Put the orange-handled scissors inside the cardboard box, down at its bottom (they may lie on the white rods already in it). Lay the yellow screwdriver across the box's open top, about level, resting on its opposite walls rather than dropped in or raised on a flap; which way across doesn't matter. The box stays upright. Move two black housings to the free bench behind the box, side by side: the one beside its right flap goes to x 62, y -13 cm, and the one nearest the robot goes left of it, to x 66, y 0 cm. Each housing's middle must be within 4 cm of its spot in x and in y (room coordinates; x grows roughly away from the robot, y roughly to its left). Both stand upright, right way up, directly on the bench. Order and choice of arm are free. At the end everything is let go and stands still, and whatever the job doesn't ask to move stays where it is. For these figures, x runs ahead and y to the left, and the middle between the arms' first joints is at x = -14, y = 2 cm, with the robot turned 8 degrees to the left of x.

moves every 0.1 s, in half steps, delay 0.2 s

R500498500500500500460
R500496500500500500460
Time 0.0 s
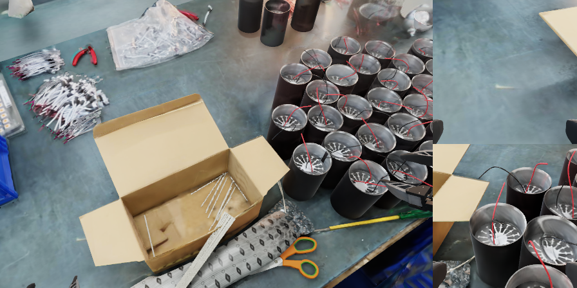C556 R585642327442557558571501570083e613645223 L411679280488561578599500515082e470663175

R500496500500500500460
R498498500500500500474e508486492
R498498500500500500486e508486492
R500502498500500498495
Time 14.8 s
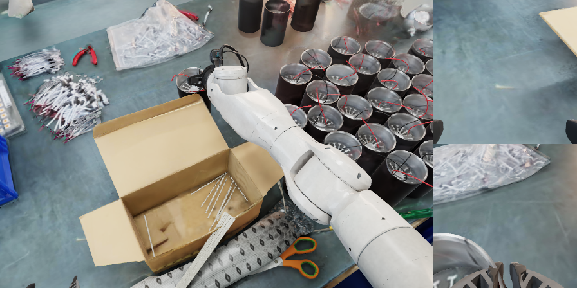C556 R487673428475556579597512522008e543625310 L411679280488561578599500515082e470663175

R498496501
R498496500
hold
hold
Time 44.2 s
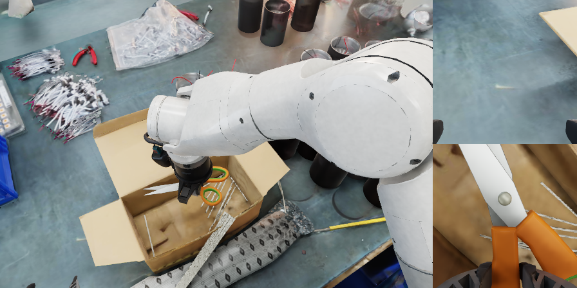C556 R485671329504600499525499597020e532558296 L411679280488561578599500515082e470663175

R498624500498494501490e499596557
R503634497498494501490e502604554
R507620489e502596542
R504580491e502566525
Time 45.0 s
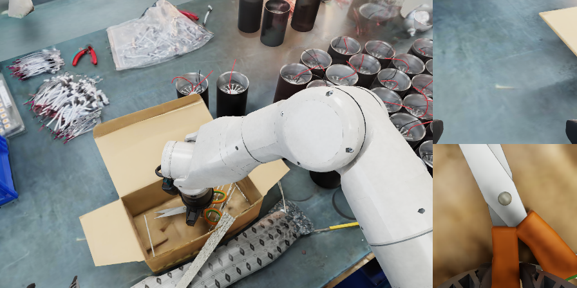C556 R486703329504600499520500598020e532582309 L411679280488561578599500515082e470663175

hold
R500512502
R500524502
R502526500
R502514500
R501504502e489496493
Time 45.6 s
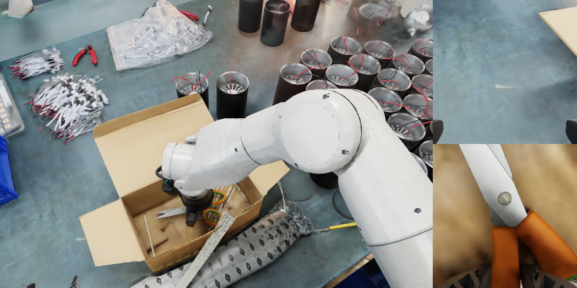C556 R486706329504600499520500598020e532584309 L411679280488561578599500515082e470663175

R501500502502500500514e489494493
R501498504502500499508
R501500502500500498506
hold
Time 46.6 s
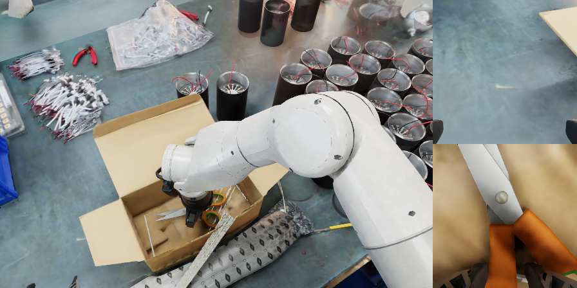C556 R486706329504600499520500598028e531583308 L411679280488561578599500515082e470663175

R498402501
R498402501e504422464
R498402500e499422454
R503402507
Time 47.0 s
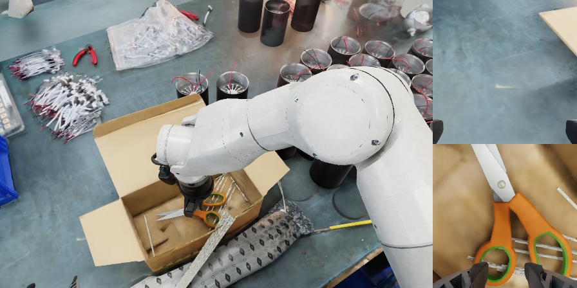C556 R486688329504600499521500598028e534570305 L411679280488561578599500515082e470663175

R503402505
R500442502
R498480501e494482482
Re489492487
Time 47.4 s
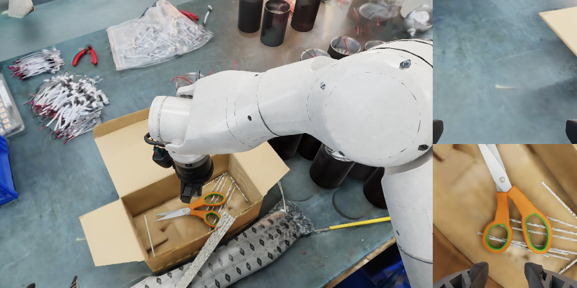C556 R486670329504600499521500598028e535558298 L411679280488561578599500515082e470663175

R504498501
hold
hold
hold
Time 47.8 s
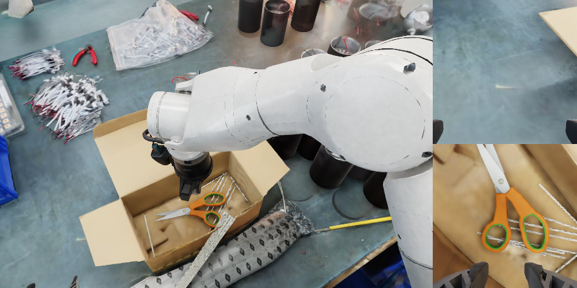C556 R486668329504600500520500598028e535556296 L411679280488561578599500515082e470663175

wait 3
R512502509502498499500e504498501
R546504531508496494500e512492501
R593504559515496487500e527484500
R638500578521494482500e538476497
R674498580522490478500e549470493
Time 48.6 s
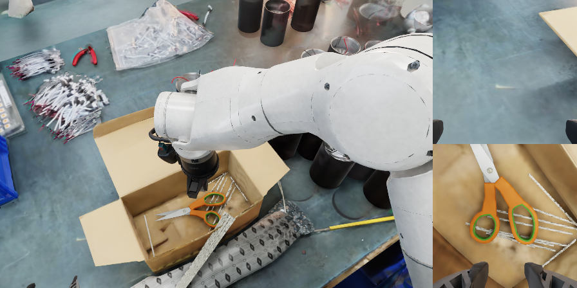C556 R492669334507600504518495598028e537555296 L411679280488561578599500515082e470663175

R703494571519488474500e558468491
R719492548511488472500e562468488
R722494518504486474500e567468485
R714500481497486479500e573468480
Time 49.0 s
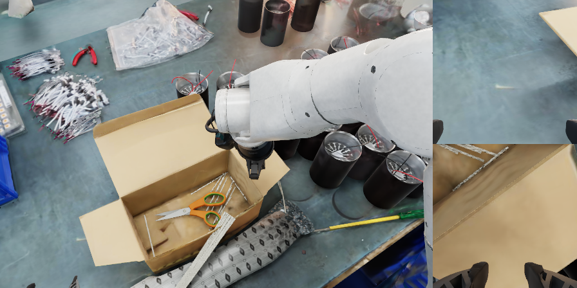C556 R528668349522596519506479598028e547549295 L411679280488561578599500515082e470663175

R698508446490486483500e573472478
R669514419482488490500e570476475
R637520401478488497500e563482476
R603524395477490501500e557486478
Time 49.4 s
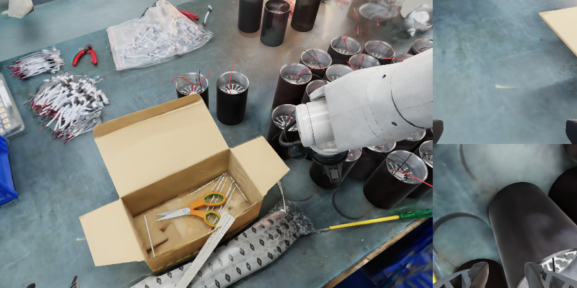C556 R569669344533592519491482598028e560544291 L411679280488561578599500515082e470663175

R573524400479492503500e547492482
R544520420485494505500e536494486
R522512452491498504500e521496491
R507504479e509498496
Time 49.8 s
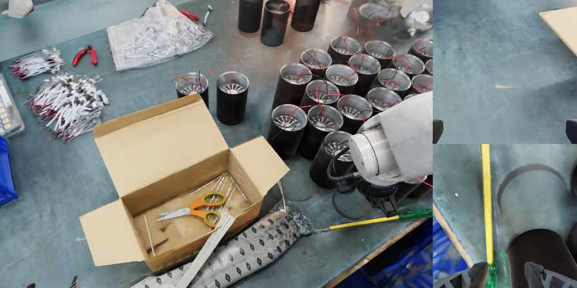C556 R589673325531595508483497599028e571541288 L411679280488561578599500515082e470663175

R503500497
hold
hold
hold
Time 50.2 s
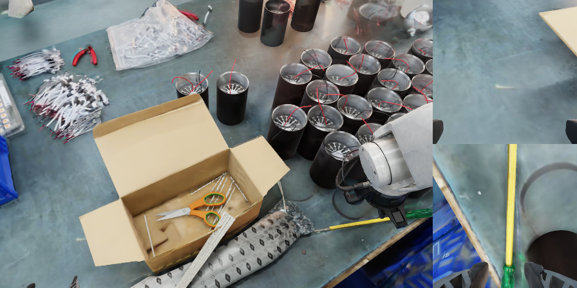C556 R591674321530595505483500599028e574542287 L411679280488561578599500515082e470663175

R503512505500498498500e507510512
R514542518499496494500e527538543
R530580528500496490500e548574573
R549606528501500488500e565602581
R562612515501502486500e570612570
R565596505503504486500e563602548
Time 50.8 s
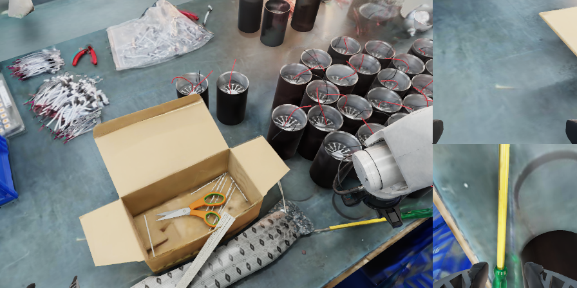C556 R595685325535593507481500598028e580550295 L411679280488561578599500515082e470663175

R548564497502504490500e542570524
R521528499e516530510
R503506503
hold
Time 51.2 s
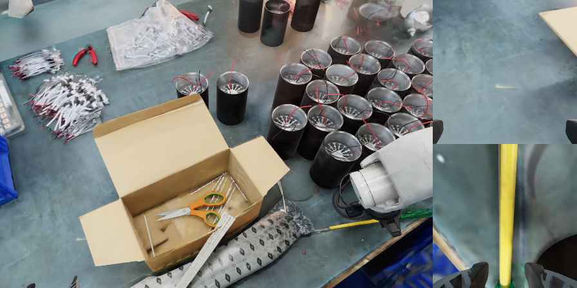C556 R606701325543590507483500599028e591567304 L411679280488561578599500515082e470663175

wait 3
R497512503500500508500
R496524501498500518500
R500530500495502521500
R501522502496502516500
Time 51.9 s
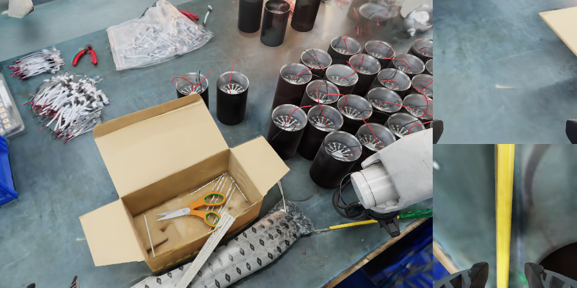C556 R605703326539592507483499598028e592568304 L411679280488561578599500515082e470663175

R503522503500502510500
R503528497498500508500
R503522497
R500510498
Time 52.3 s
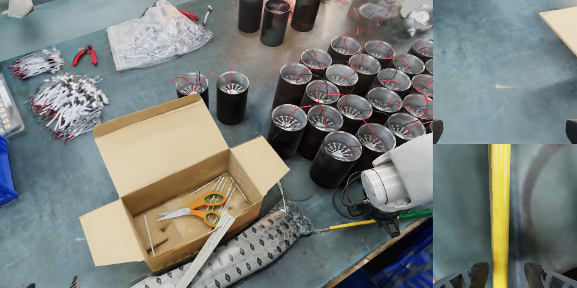C556 R605708326529596505483500599028e596571303 L411679280488561578599500515082e470663175

hold
R500502500500500502473
R500502500500500502473
R502500499500502500486
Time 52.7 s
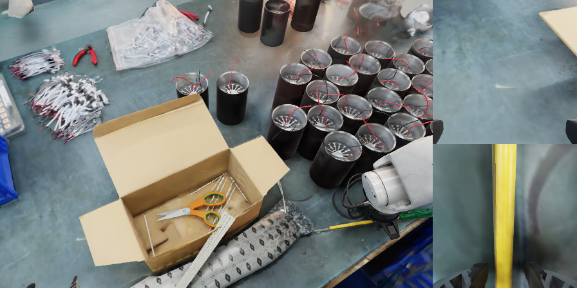C556 R605710326527596505483500599021e597573304 L411679280488561578599500515082e470663175

R502500499500502500490
R502500499500500500490
R502500500500500500490
R501460496
R501420494
R493400496
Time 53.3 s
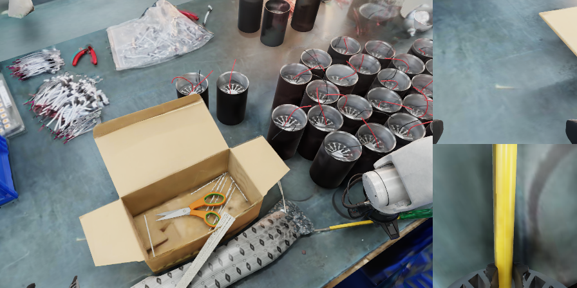C556 R605709326527596504483500599011e596571303 L411679280488561578599500515082e470663175

R490400498
R486400499
R486400499
R484400498
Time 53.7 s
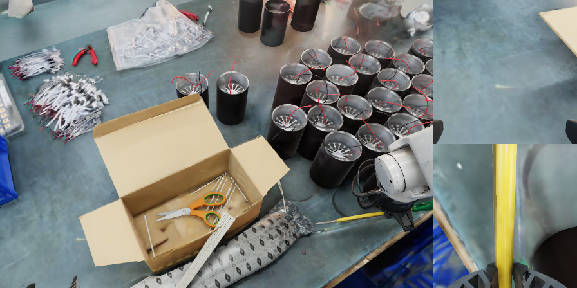C556 R604690325527596504483501599011e593555294 L411679280488561578599500515082e470663175

R484402500
R485402501
R485400501
R491440502
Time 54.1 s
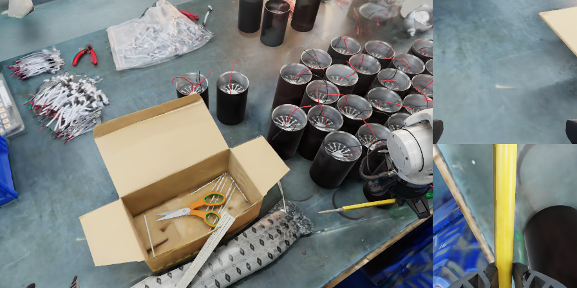C556 R601670324527596504483501599011e588542281 L411679280488561578599500515082e470663175

R497482503
hold
hold
hold
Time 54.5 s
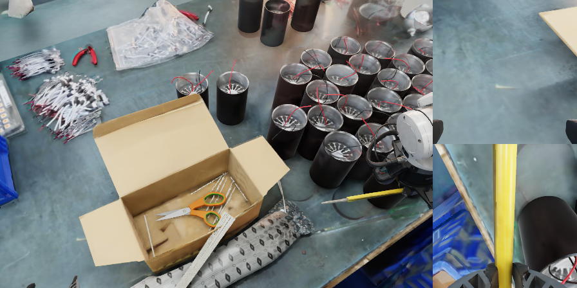C556 R599660325527596505483500599011e585536273 L411679280488561578599500515082e470663175

hold
R499496506500500498490e496498501
R495482532506498493490e479496509
R484464568510496484490e454496520
R462452600515492479490e432498533
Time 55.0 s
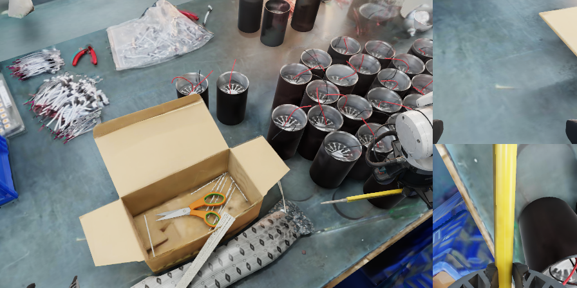C556 R599660325528596505483500599011e583536274 L411679280488561578599500515082e470663175

R425450616517488479490e416504542
R383458620517484481490e401512546
R334476611514480485490e389524550
R291502584510478492490e384536548
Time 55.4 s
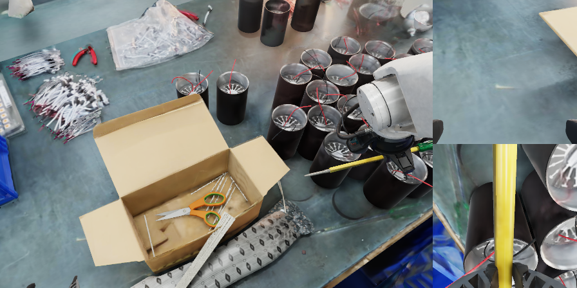C556 R588651345540590516478492597011e570537280 L411679280488561578599500515082e470663175

R255532545504476501490e383548544
R238558497496476507490e386558537
R236578450489478512490e393564528
R254584411482480514490e403566520
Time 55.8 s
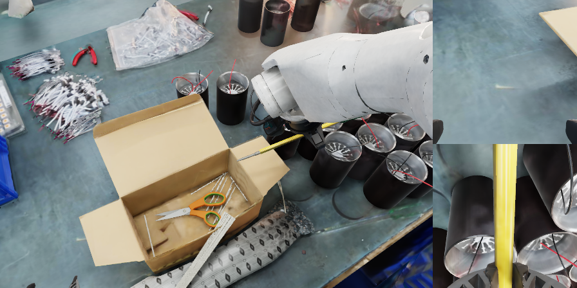C556 R545652358540587527465488593011e547544288 L411679280488561578599500515082e470663175

R282580387478484515490e417564511
R324566382478488515490e435556505
R372548398481492512490e452544501
R427528435486496507490e471528499
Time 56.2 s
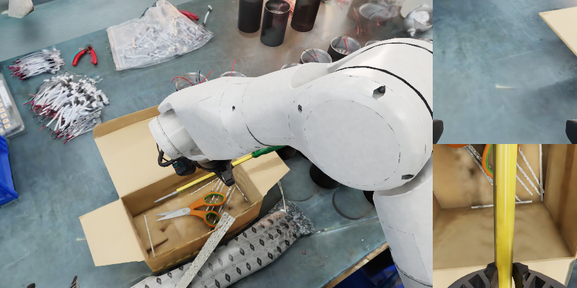C556 R499668340528594520455495589011e529556292 L411679280488561578599500515082e470663175

R471510477495498503490e489512502
R492502498
hold
hold
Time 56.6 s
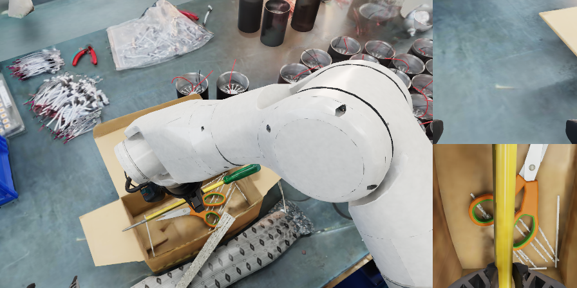C556 R486673328524596513452500588011e523561292 L411679280488561578599500515082e470663175

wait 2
R500510502
R500522502
R500530498
R500524500
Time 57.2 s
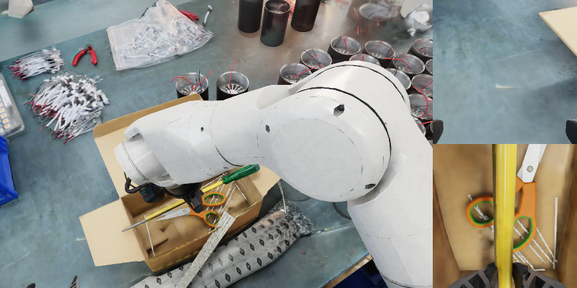C556 R485674328524596514452499588011e523562293 L411679280488561578599500515082e470663175

R502512499e507512514
Re509506513
R499500498498500500520
R499502496498500500520
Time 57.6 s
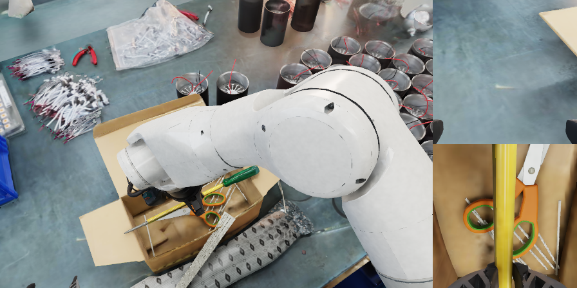C556 R485678329524596514452499588011e523564295 L411679280488561578599500515082e470663175

R500500500500500500516
R500502498
hold
hold
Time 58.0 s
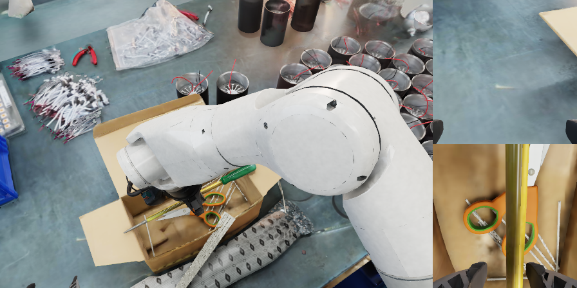C556 R485678329524596514452499588030e523565295 L411679280488561578599500515082e470663175

hold
R506456499500500500527
R510412500500500500527
R509384506502500500540
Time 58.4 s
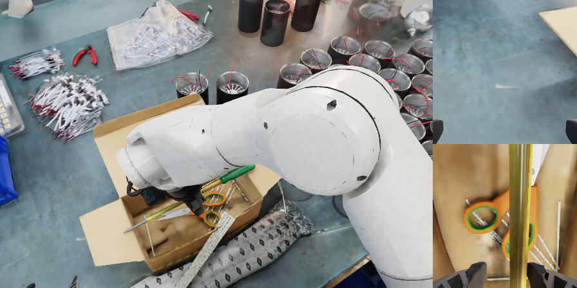C556 R486677328524596513452500588036e524563295 L411679280488561578599500515082e470663175

R511386505502500500528
R507432506501500502515
R501476504
hold
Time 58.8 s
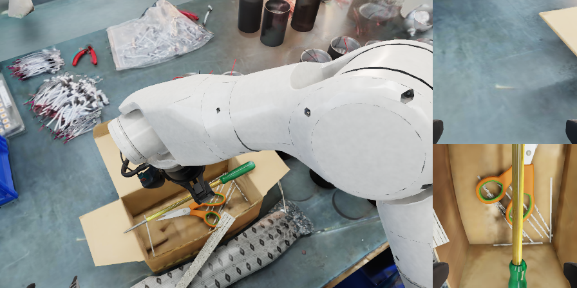C556 R487657329524596513453500588081e529553289 L411679280488561578599500515082e470663175

hold
hold
hold
hold
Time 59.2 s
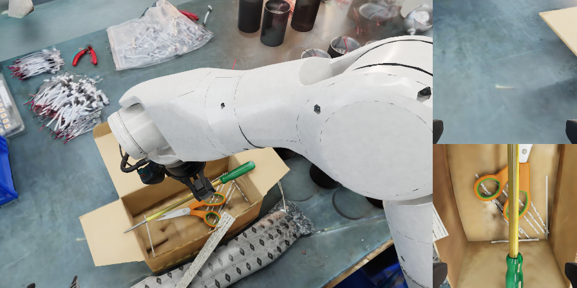C556 R488656329524596513453499588082e530552288 L411679280488561578599500515082e470663175

hold
hold
hold
hold
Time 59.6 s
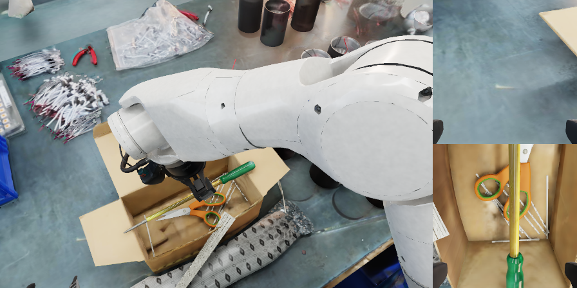C556 R488655329524596513453499588082e530551288 L411679280488561578599500515082e470663175

hold
hold
hold
hold
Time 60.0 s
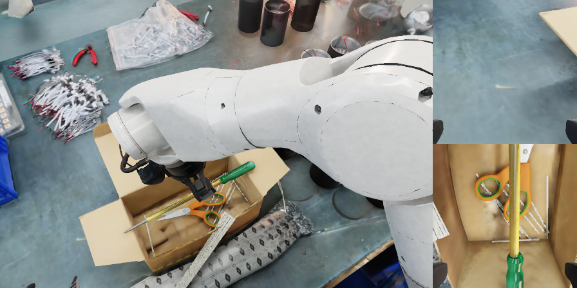C556 R488655329524596513453499588082e530551288 L411679280488561578599500515082e470663175

done
